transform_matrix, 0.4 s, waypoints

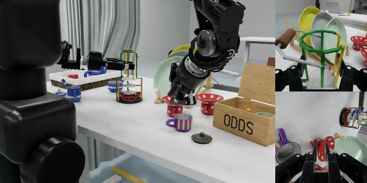R 323 -232 87, 35 64 -68, 33 59 73, 20. L 429 32 138, 76 -63 -14, -64 -77 0, 60. Camera -315 -654 304, 73 64 -26, 66 -75 0
right matrix: -0.876 0.328 0.354 0.323 0.483 0.595 0.643 -0.232 0.001 0.734 -0.679 0.087; gripper: 0.020
left matrix: 0.102 -0.641 0.761 0.429 -0.090 -0.768 -0.634 0.032 0.991 -0.004 -0.136 0.138; gripper: 0.060

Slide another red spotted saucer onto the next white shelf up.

right matrix: -0.864 0.347 0.364 0.355 0.503 0.594 0.627 -0.260 0.002 0.725 -0.688 0.085; gripper: 0.022
left matrix: 0.102 -0.641 0.761 0.429 -0.090 -0.768 -0.635 0.033 0.991 -0.004 -0.136 0.138; gripper: 0.019
